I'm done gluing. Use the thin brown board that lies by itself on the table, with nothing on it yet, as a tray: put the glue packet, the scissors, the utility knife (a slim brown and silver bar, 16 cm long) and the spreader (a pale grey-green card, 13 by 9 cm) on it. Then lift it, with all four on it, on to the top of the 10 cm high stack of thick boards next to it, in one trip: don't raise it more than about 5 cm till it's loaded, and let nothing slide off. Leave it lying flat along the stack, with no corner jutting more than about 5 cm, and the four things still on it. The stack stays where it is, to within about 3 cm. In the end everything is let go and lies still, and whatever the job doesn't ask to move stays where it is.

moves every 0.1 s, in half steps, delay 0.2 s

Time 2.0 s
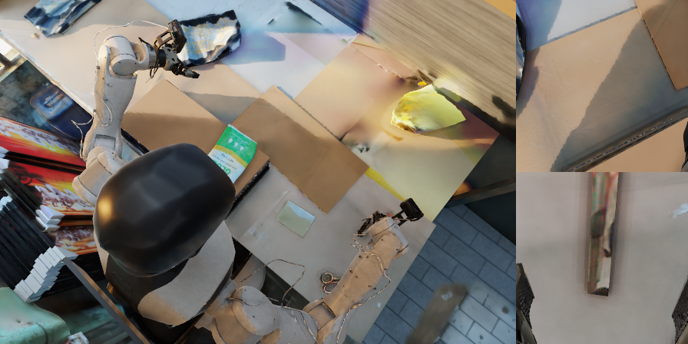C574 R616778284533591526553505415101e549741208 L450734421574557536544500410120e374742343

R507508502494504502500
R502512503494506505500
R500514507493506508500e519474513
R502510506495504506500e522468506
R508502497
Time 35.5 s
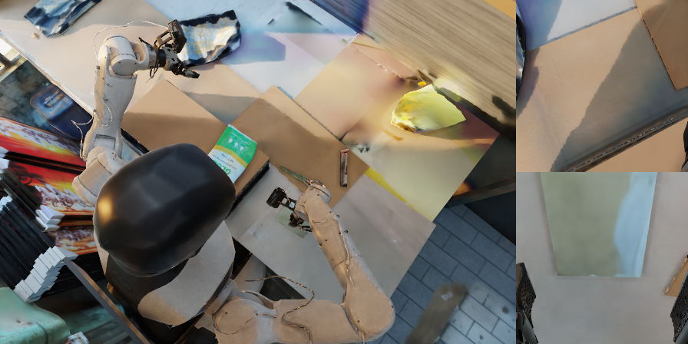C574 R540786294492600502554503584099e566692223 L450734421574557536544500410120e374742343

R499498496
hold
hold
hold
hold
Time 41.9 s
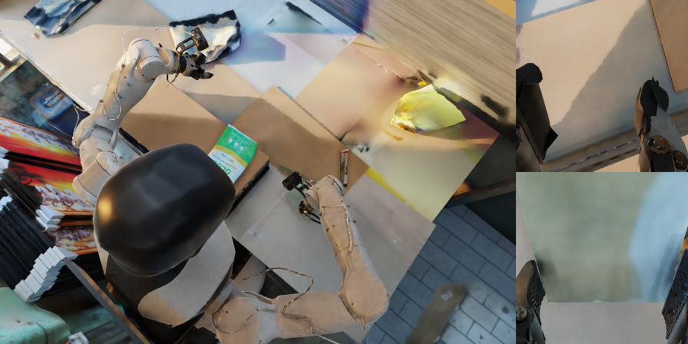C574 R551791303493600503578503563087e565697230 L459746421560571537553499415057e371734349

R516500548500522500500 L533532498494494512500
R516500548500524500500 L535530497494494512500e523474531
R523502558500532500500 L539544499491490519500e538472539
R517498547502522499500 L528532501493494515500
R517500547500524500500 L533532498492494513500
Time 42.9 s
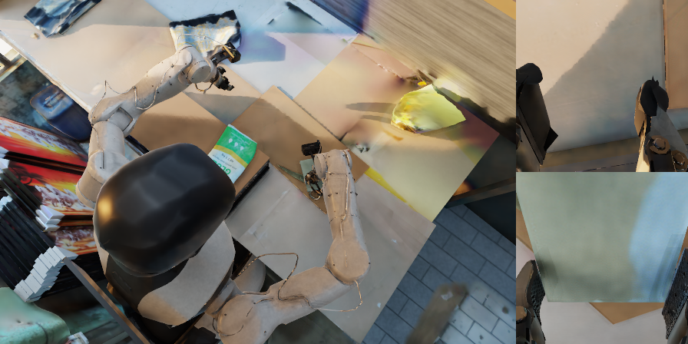C574 R561791329496600506598502519087e558703251 L475767420532589533565505424057e388726363

R514508542500522500500 L527540493494494512500e542484516
R519512546500526500500 L525546497492492513500e543480515
R513512545500522500500 L520542497495494514500
R500500500500500500500 L500500500500500500500
R500500500500500500500 L500500500500500500500
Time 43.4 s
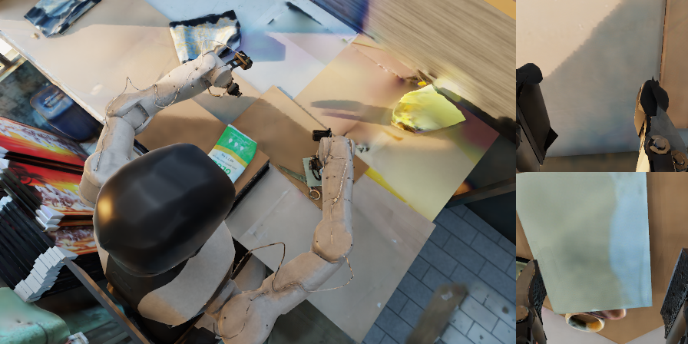C574 R565793341499600507600502497085e551706263 L481779418518594528569508428057e399725365

R506500505 L498506504
R500502507 L505510496
hold
hold
L503496500
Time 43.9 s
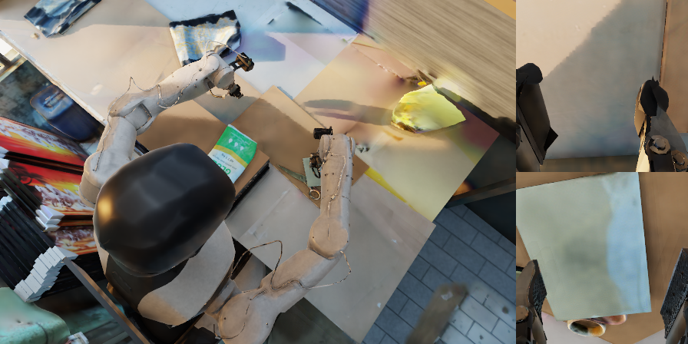C574 R566793342499600507600502495085e549707265 L482781418517595528569509428057e401726366

L503496500
hold
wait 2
R496502498500494500516 L503508498500498503474
R490504497500490500516 L506514498498498504474
R485508493500484500510 L511522495496498505484
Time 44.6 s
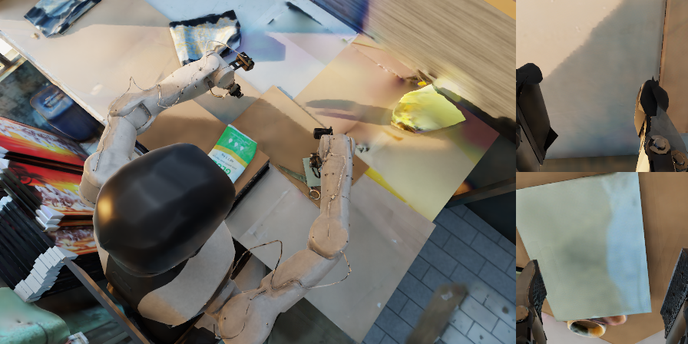C574 R565793342498600507600502496087e549707265 L482780418517595528570509429052e401725366

R486512491500480500500 L510524497498496507500e523484508
R492508493500486500500 L508516497498498504500e513478511
R496512495500492500500 L504512505499498506500
R498516494500494500500 L502514506499496506500
R497518492499494498500 L508516497498496504500
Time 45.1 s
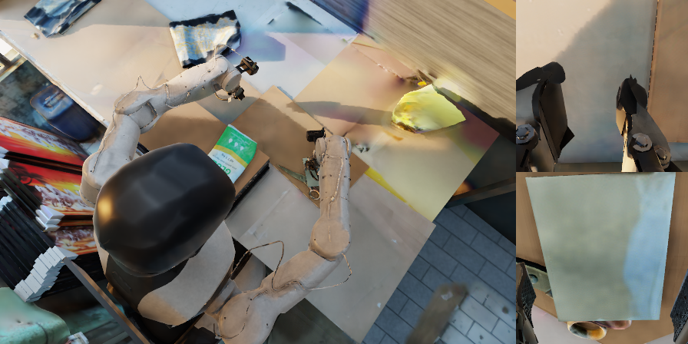C574 R562794341497600507600503508099e550707264 L484785417512596526571510430031e406724367

R499512496499494498500 L506510498
R499512498 L503508500500498503500e507480510
R500514500 L503508500e508476511
R502516499 L499506506501500504500
R502514499 L498506504
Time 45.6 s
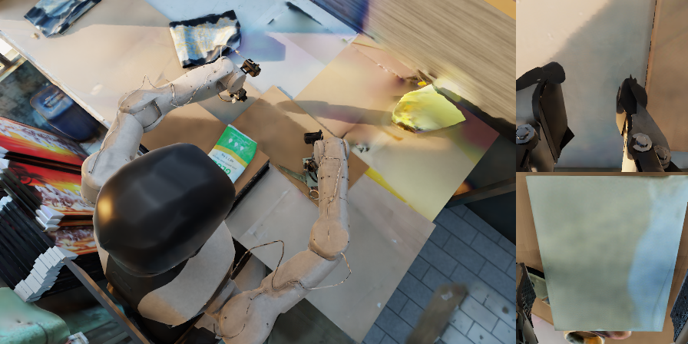C574 R561798340497600506599502512099e550709264 L486789416509597524572510431031e409722367

R502508499 L503504500
R502504499
hold
hold
hold
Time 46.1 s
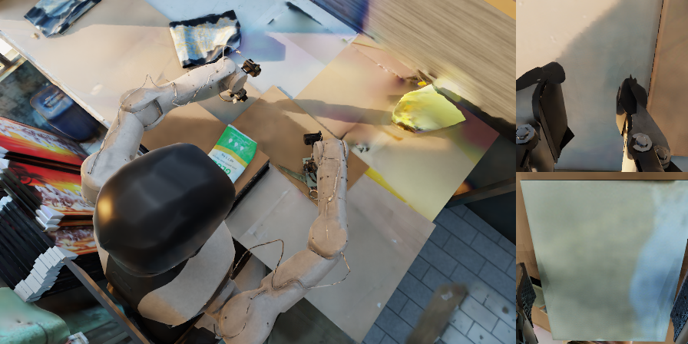C574 R561800340497600506599502512099e549710264 L486790417507597524572512432031e411721368

hold
R500500500500500500483
R500500500500500500483
R500500500500500500489
R500500500500500500490
R500500500500500500490
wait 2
R501494502503500500490
R501490502506502501490
R504488505512504503490
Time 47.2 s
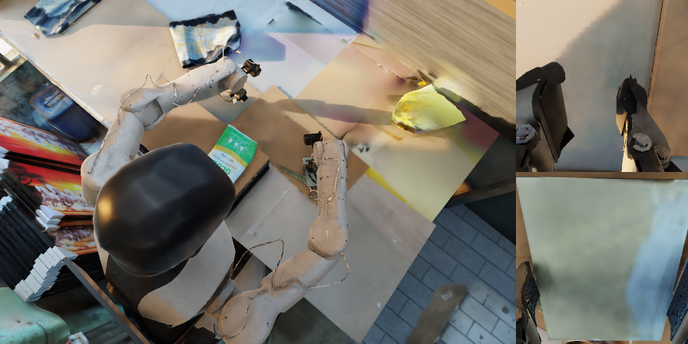C574 R561800340497600506599502512094e549710264 L486790417507597524572512432031e411721368

R505486511521504505490
R513488521520510503490
R517490530514514502490
R516494535508516501490
R514498532503516500490
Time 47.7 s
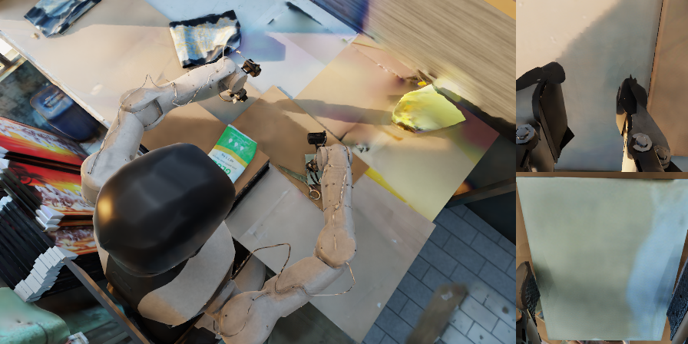C574 R563798343496598519600503507094e553709259 L486790417507597524572512432031e411721368

R510500530501512502490
R507500520501508502490
R505502514500506500490
R504506512498506501490
R502506513498506501490
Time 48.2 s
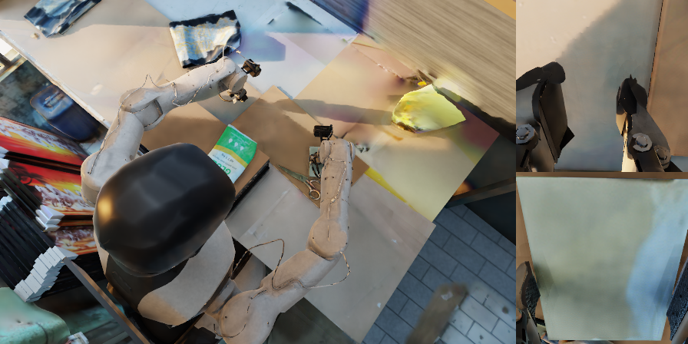C574 R567798350498598522600503497093e549711264 L486790417507597524572512432031e411721368

R502504509
R501508504
R498512501
R498508501
hold
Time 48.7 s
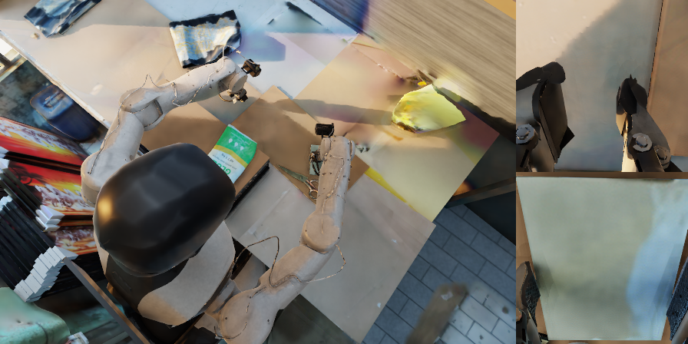C574 R568799352498598521600503494093e545712268 L486790417507597524572512432031e411721368

hold
hold
hold
R498500501501500502514
R498500501501500502508
R500500500500502500505
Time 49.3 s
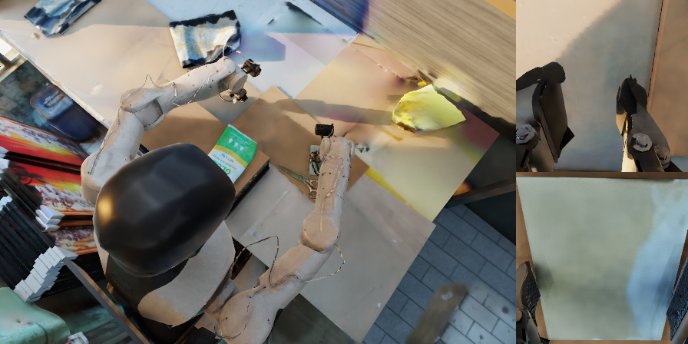C574 R568800352498598521600503494094e544713268 L486790417507597524572512432031e411721368

hold
hold
hold
R499480496
R498458491
R505440484502488499500
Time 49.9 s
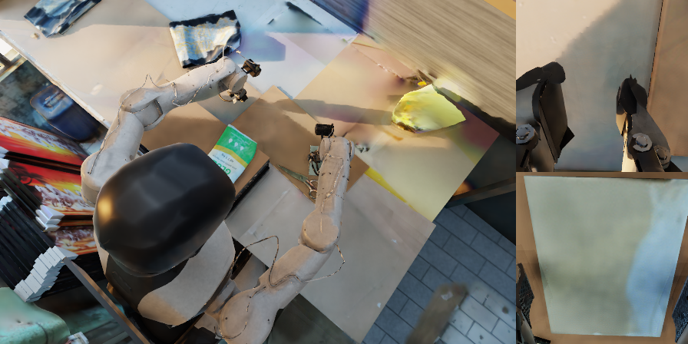C574 R567800352498598521600503493101e545712267 L486790417507597524572512432031e411721368

R507436475503478498500
R513456471504470495500 Le499482508
R513476471502464493500 Le500478510
R514492468502464493500 L493498508
R515494469504464495500
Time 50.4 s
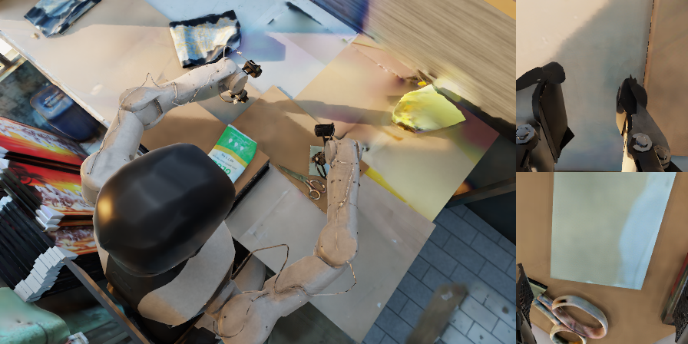C574 R568788347496597523599502511101e554705259 L487790416508597524572511431031e411720368

R516496468501464494500
R516496471501462494500e516504471
R514496472504462495500e515506469 Le500480507
R511498472505464496500 Le502478509
R513498471502466496500 L496496505
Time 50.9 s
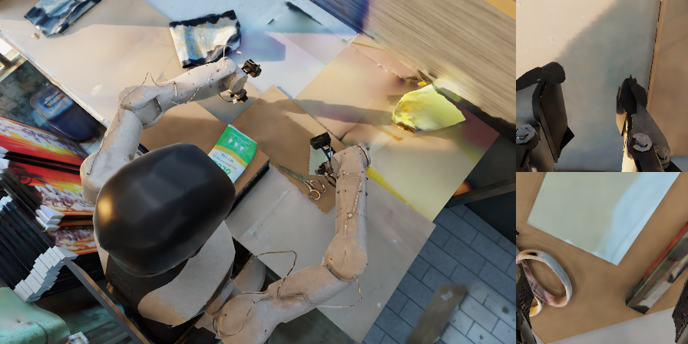C574 R571787339493597523589496545101e558703251 L486790416508597524572511431031e410719369

R513498471501464494500
R513498473502464493500
R513500473504464495500
R513502473502464496500
R512502476502464496500 Le502482506
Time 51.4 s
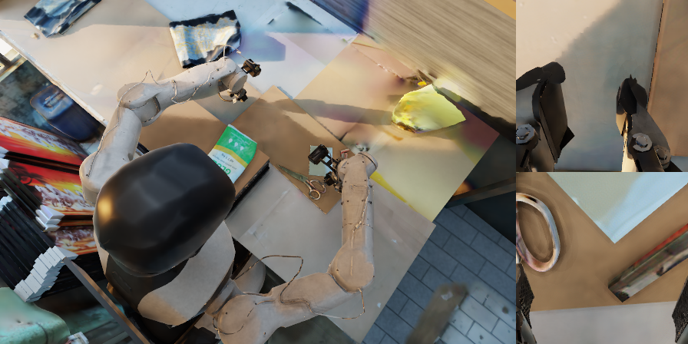C574 R574786332489597522568491573101e561702245 L486790417507597524572512432031e410716370

R509502478504464495500 Le502480506
R519500471500462490500
R515504474500462493500
R512504476501464494500
R513506478502464493500
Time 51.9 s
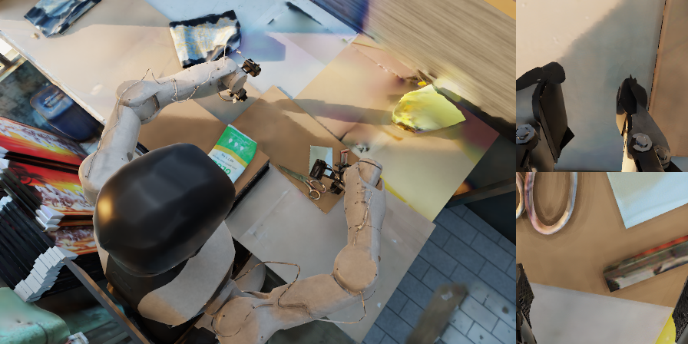C574 R576787327485597521539487591101e562694244 L486789417507597525572512432031e410714371

R512506479502464493500
R509506478501464494500e492472513
R510506480501462494500e489468518 Le504484505
R515506477501462492500 Le504484505
R513508478502464493500 L498498504
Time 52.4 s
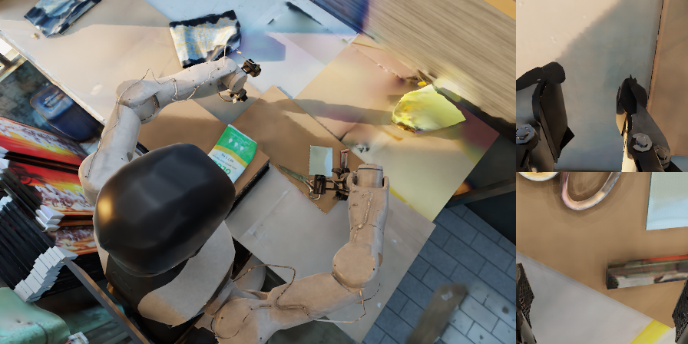C574 R578788322482597518505483598101e561690245 L486790417508597524572511432031e410714371

R509508478501462494500 L505516494
R509508481501462494500 L512534486
R509504488500480497500 L508532487
R507504490500482497500 L503532488
R506506488502474496500 L503534490
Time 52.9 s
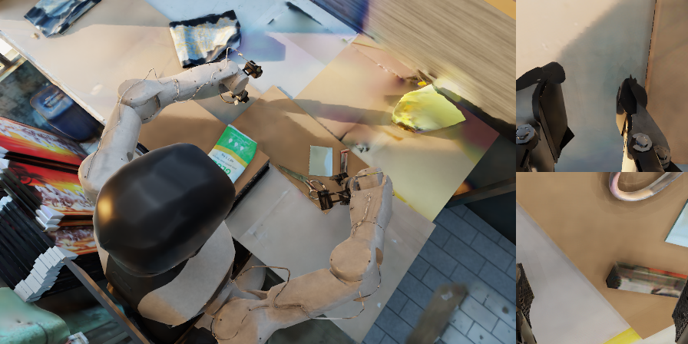C574 R580790317481597514472481594101e560687247 L488792416508597525572512431031e411713371

R506506488501478494500 L502534489
R508506487501474494500 L498528494
R504506485502468496500 L496522495
R505504486500478497500 L496518495
R506504488500480497500 L496516495
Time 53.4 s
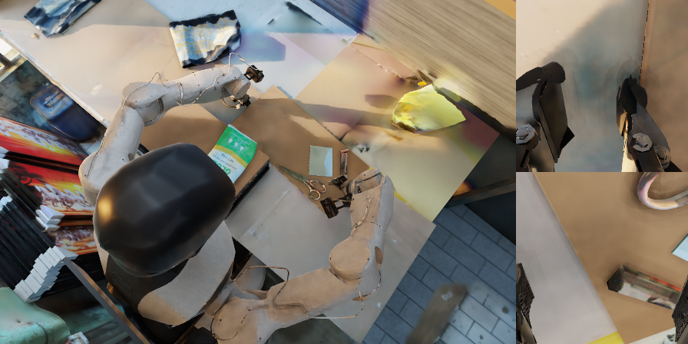C574 R581791315482598512451481585101e560687247 L489797415508597525572512432031e413716370

R507504490502476496500 L498514497
R506506488499478496500 L496514495
R505504489500482497500 L496514495
R506504491500482497500 L496514495e508494501
R507502492500488497500 L498512497e508494501
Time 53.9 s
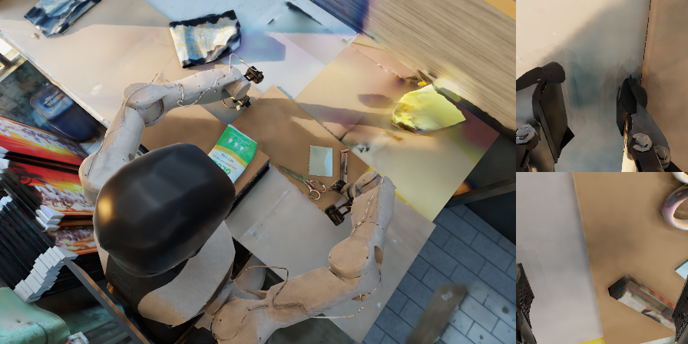C574 R582793312482598509435481574101e560687248 L489799415508597525572512432031e414716369

R505500496 L497506500
L497506500
L497506500
L497506500
L497504500
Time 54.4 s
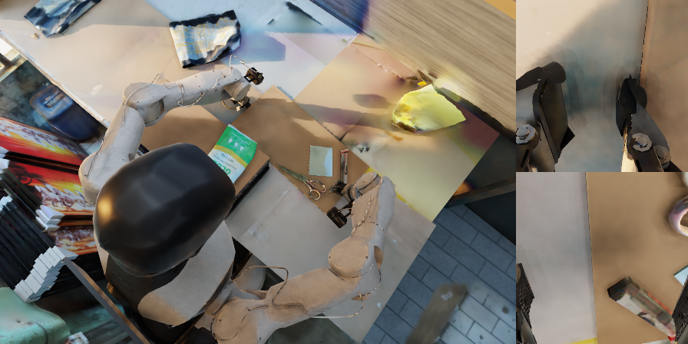C574 R582793311482598509430481569101e560687248 L489800414508597524572511432031e414716370

L497504500
L497504500
L497506500
L497504500
L497504500
L497504500
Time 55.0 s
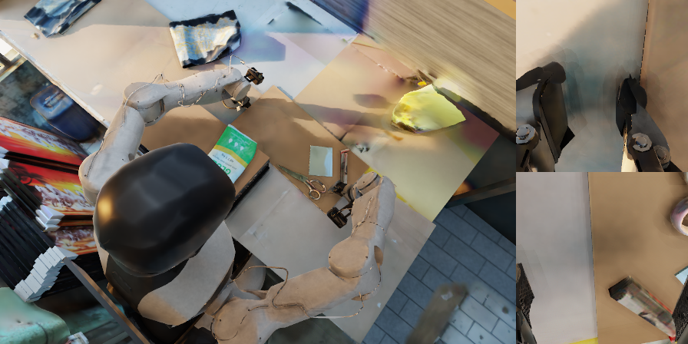C574 R582793311483598508430482569101e560687248 L489800415508597524572511432031e414716370

L497504500
R500508500498500501460 L499502498
R501516502498502501460 L502500499
R498520501498502501460
R497518502500500500460 L503500498
R498518504500500500468 L502500496
R495518504500500500482 L504500495
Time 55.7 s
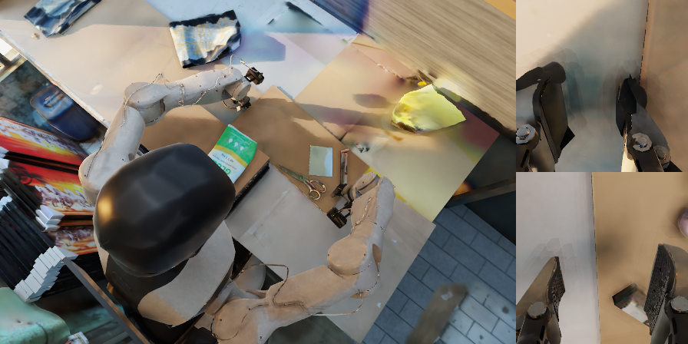C574 R583796311483598508430482569052e559689249 L489800415508597524572512432031e414716370

R495514504500500500494 L504500495
R494510505 L505500494
R495506506 L507500492
R496504508 L508500491
R493502508 L507500490
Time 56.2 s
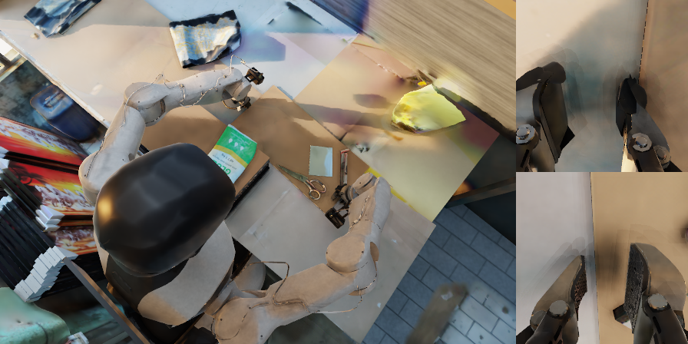C574 R582799311483598507430483569027e559691250 L489800414507597525572512432031e415716370

R490502507 L507500490
R490502507 L507500490
R489502508 L509500488
R489502508 L509500488
R489502508 L510500490
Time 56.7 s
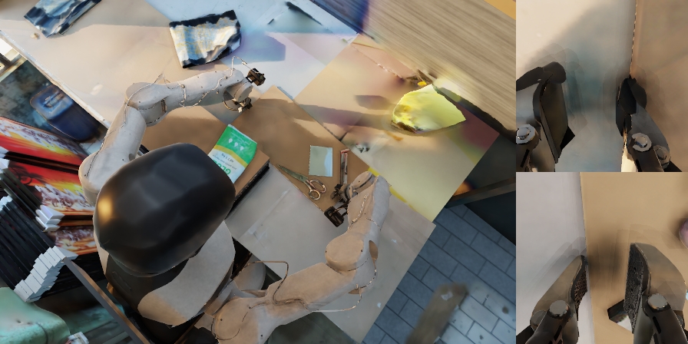C574 R582799313483598508430483569027e559691251 L490800413507597525572512432031e415716369

R487502509 L508500491
R485502511 L509500488
R485500511 L509500488
R485498511 L509500488
R485494511 L510500490
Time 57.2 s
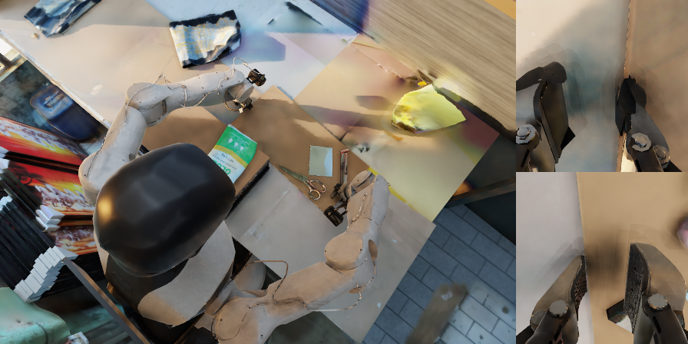C574 R581799313484598507430484570027e559691251 L491800413507597525573512433030e416716369

R485490511 L510500490
R492490503 L515500484
R502492496 L524500475
R514494485 L537500466
R523496478 L542502456
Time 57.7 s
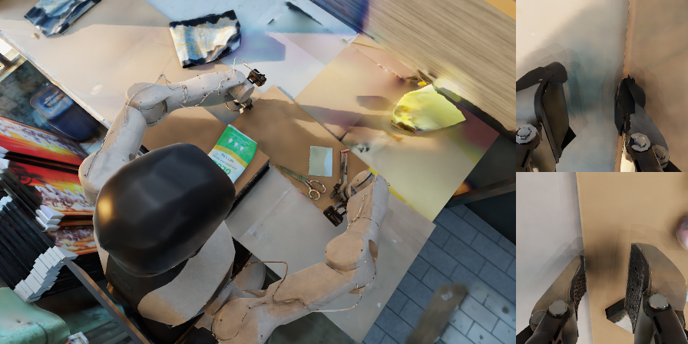C574 R581799312484598507430484570028e559690251 L491799413506596526573513433029e417716369

R534498468 L543504454
R500500500 L500500500
R500500500 L500500500
L492500506
R508500494
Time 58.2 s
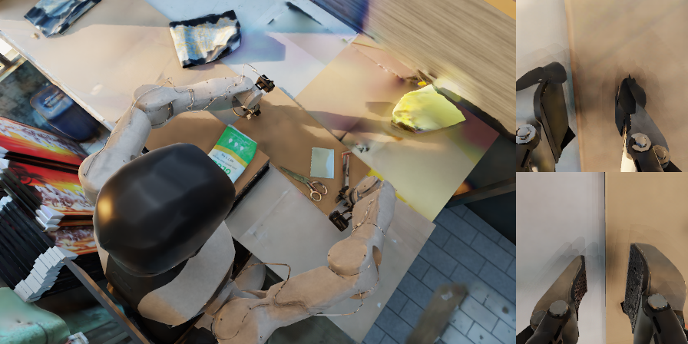C574 R584798309483598507430483569027e560690248 L499799406508597524571511431030e421717368

hold
hold
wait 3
R497500500 L497496502495498496500
L498492504490500493500
L499494508482500486500
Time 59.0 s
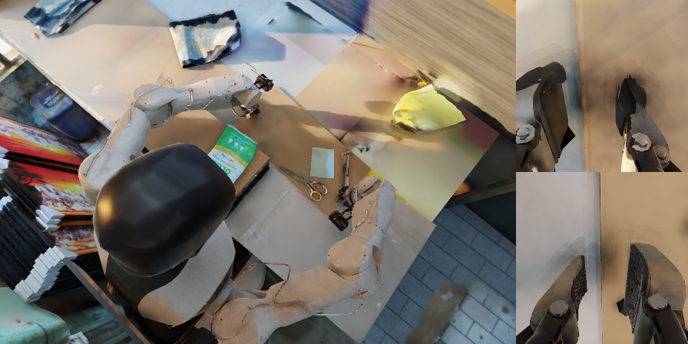C574 R585798309483598508430482569027e560690248 L498799406508597524572511431030e420716368

R498500501 L500498510474500482500
L495502514475498483500
R497500502 L497502512479498485500
R497500502 L496504508486498491500
R495500504 L496506505491498494500
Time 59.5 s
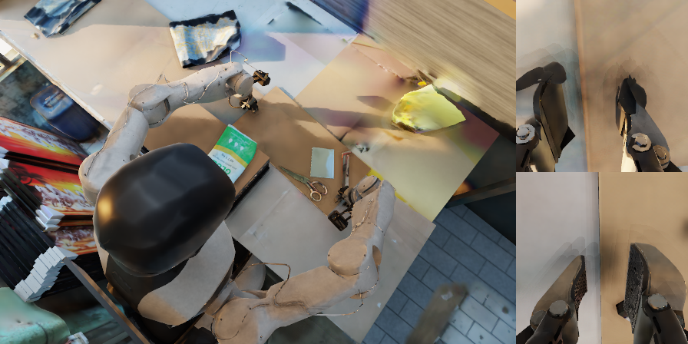C574 R584798309483598507430482569027e560690248 L499798407520598506571489430030e418717369

R495500504 L502508499
R495502504 L502510499
R495502504 L503508498
R495500504 L502508499
R495500504 L502506499
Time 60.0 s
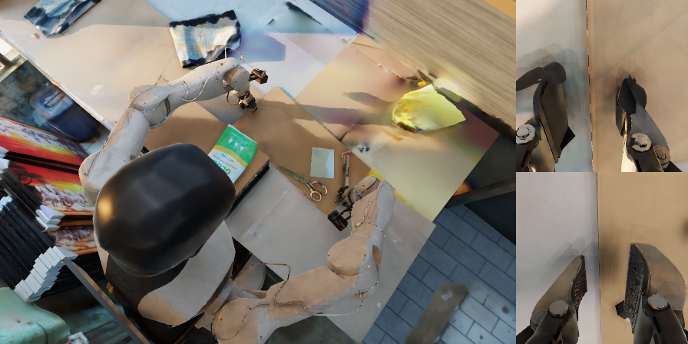C574 R584798309483598507430483569027e560690248 L498799408523597500571483432030e418718368

R495500504 L500506497
R497500502 L500506497
L500506497
L500506497
L499506496
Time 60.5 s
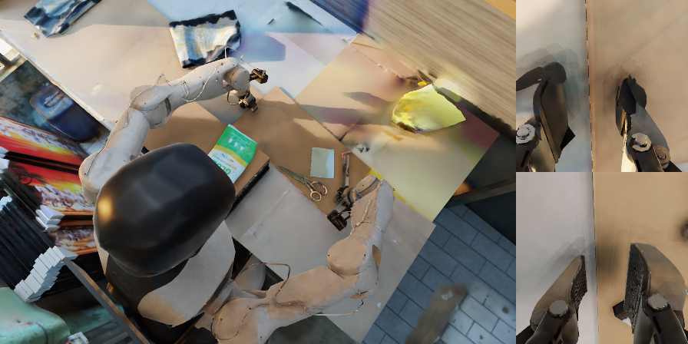C574 R583798309483598508430482569027e560690248 L498799409524597500571483432030e418718368

L499506496
L498506497
L498506497
L498506497
L498506497
L498506497
L498506497
R501502502503502500500 L498502497
R500502503 L498498497
R498504501 L501498494
R498506501 L505498494
R498506501 L507500492
R500504503 L508500491
R500502503 L508500491
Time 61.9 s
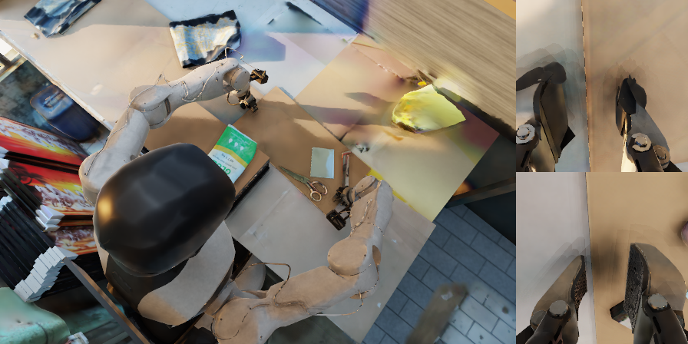C574 R583799310483598509431481570027e560691248 L498799408524597500571483432030e418718368

R498502504 L508500491
R496502505 L507500492
R495502506 L507500492
R494502505 L507500492
R493502508 L508500491
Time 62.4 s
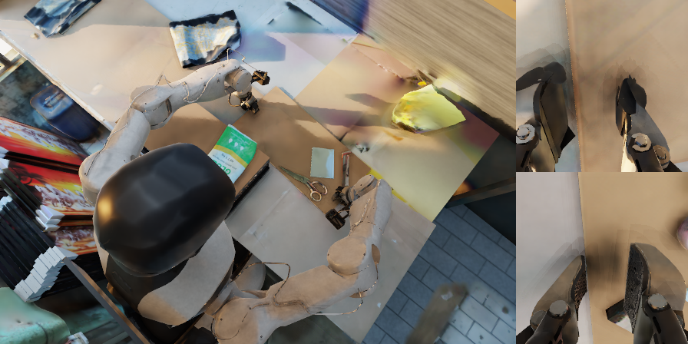C574 R582799311483598509431482570027e560691249 L500799406524597500571483432030e419718368

R492502509 L508500491
R490502510 L508500491
R488502511 L511500487
R487502512 L512500486500502497495
R487500512 L512498486499502498495
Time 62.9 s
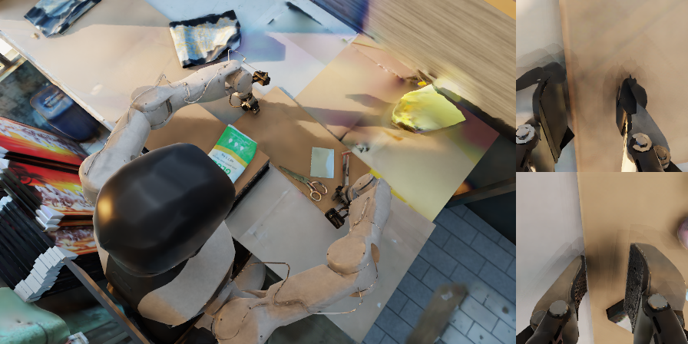C574 R582799311484598508431483570027e559691249 L500799406523597501572484433031e419718368

R487496512 L512494486
R485492511 L514490485
R487490509 L514486485
R488490511 L514488485
R491492512 L518488487499504496500
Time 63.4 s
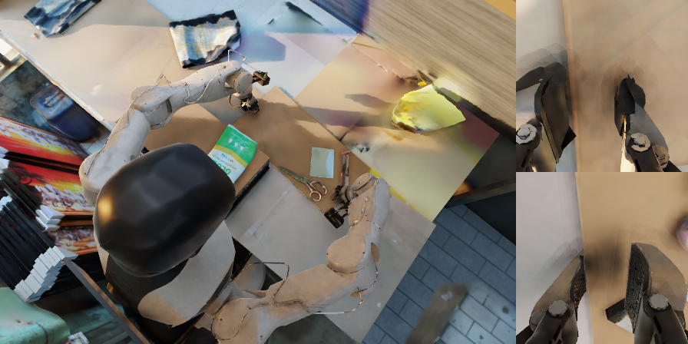C574 R582799311484598507431484571028e559690250 L500799406522597502573485433029e419718368

R490494510 L518488487499504496500
R490496510 L518488487
R491496512 L518490487
R491496512 L518490487
R491496512 L518490487
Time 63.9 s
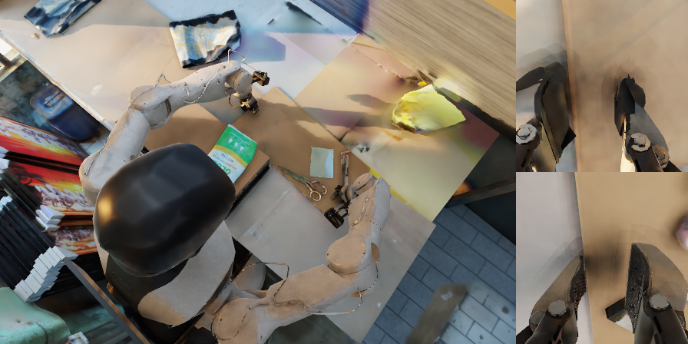C574 R582798311484598508431483570028e559690249 L499799406522598502573485433029e418718368

R490496510 L518490487
R488496511 L518490487
R488496511 L518490487
R490496510 L518490487
R490496510 L518490487
R491496512 L518490487
R498494504 L526488481
R505492496 L533484474
R518492484 L547484463499506496500
R526494478 L557486456499506496500
R534494472 L563486451499506496500
R535494470503502500500 L565486447499506496500
R536496468 L567486446498504494500
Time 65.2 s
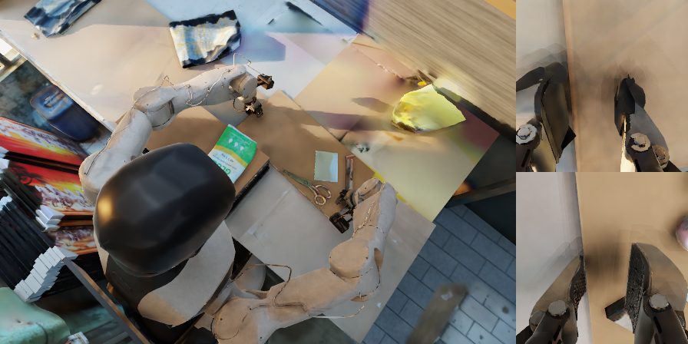C574 R587798306484598508431483570028e561690246 L505799401521598502573485433029e422718367

R537496470 L565486447496504495500
R534496472 L564486448498506497500
R528498474 L557486453499506496500
R518498484 L546488461499504496500
R513498491 L541488468
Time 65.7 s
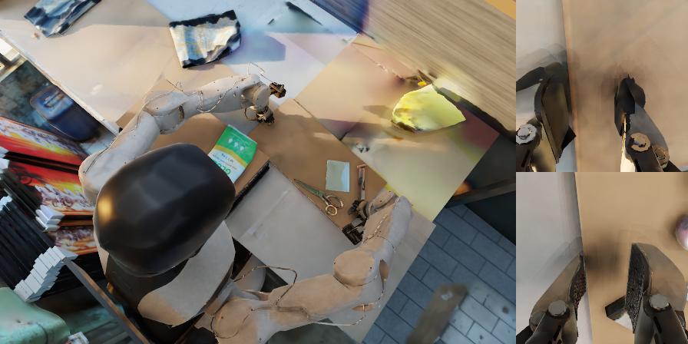C574 R597798296484598508431484571028e562691242 L516799391522598501572485432029e429719364

R512496493 L539486469
R511496495 L537486470499504496500
R506498498 L534486475499504496500
R501498502 L529486479496504495500
R501498502 L529486479496504495500
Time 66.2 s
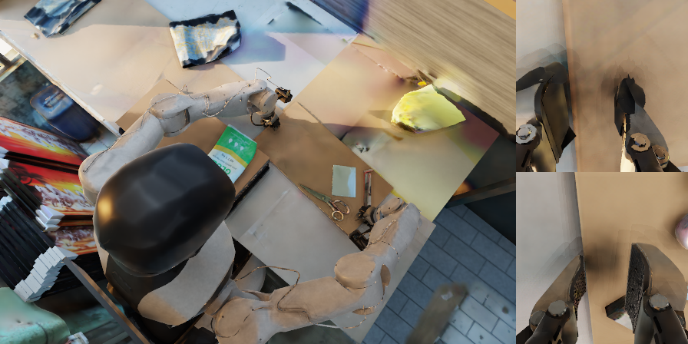C574 R603798291484598508432484571028e563692240 L521799387522598502572485432029e434720362

R503498500 L529486476498504497500
R504498499 L531486475499504496500
R503498500 L529486476499504496500
R498498504 L525486479499504496500
R495498506 L520486483496504495500
